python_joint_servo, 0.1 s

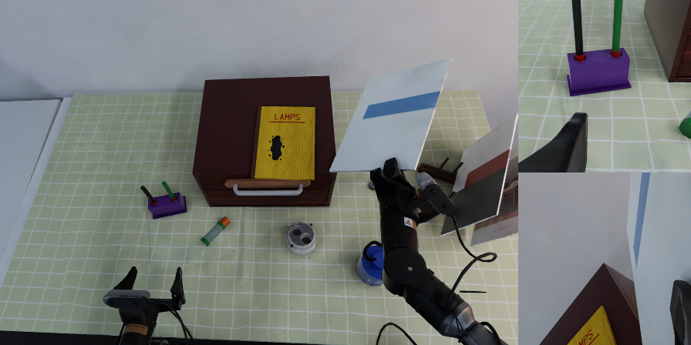R joints 40 66 -49 92 -44 -33, 355 -197 331, 97 -9 -22, -22 -62 -75, 5. L joints 3 0 -1 -6 24 3, 168 300 146, 95 3 -30, 3 -100 0, 100. Camera 3 -11 945, 47 10 -88, 7 -99 -8
right.servo_j([0.699, 1.152, -0.859, 1.600, -0.776, -0.576])
right.gripper.move(0.005)
left.servo_j([0.052, -0.006, -0.014, -0.103, 0.422, 0.061])
left.gripper.move(0.100)

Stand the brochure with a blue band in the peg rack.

right.servo_j([0.592, 1.081, -0.846, 1.626, -0.701, -0.785])
right.gripper.move(0.000)
